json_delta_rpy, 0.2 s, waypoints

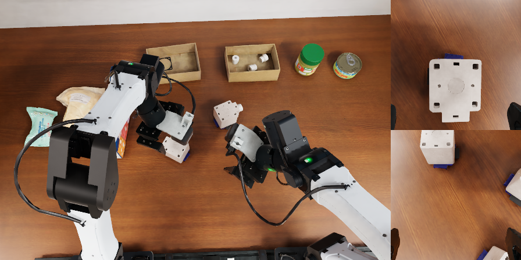R 250 -63 127, 30 55 -77, 87 -49 -1, 85. L 316 103 94, -23 -31 -92, -87 49 6, 87. Camera 19 37 900, 36 0 -93, -3 -100 -1

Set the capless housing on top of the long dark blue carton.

{"right": {"position": {"x": 0.3, "y": 0.1, "z": -0.2}, "rotation": {"roll": -0.1, "pitch": 0.3, "yaw": -0.3}, "grip": 0.89}, "left": {"position": {"x": -5.3, "y": 2.4, "z": 1.8}, "rotation": {"roll": -1.0, "pitch": -2.0, "yaw": -0.8}}}
